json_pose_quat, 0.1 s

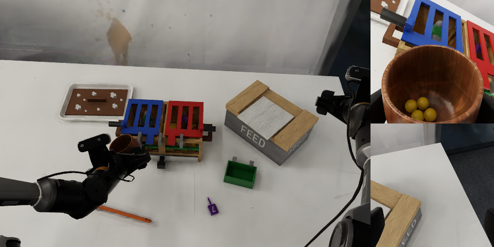R 387 -414 268, 77 -23 -59, -29 -96 0, 98. L 294 113 142, 83 -13 -54, 11 -91 39, 76. Camera -152 -69 821, 63 5 -77, 8 -100 0
{"right": {"position": [0.387, -0.414, 0.268], "rotation": [0.065, 0.882, -0.132, 0.448], "gripper": 0.098}, "left": {"position": [0.294, 0.113, 0.142], "rotation": [0.152, 0.866, 0.144, 0.454], "gripper": 0.076}}

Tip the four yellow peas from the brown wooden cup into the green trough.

{"right": {"position": [0.387, -0.414, 0.273], "rotation": [0.069, 0.878, -0.129, 0.456], "gripper": 0.099}, "left": {"position": [0.288, 0.081, 0.145], "rotation": [0.181, 0.861, 0.151, 0.452], "gripper": 0.034}}
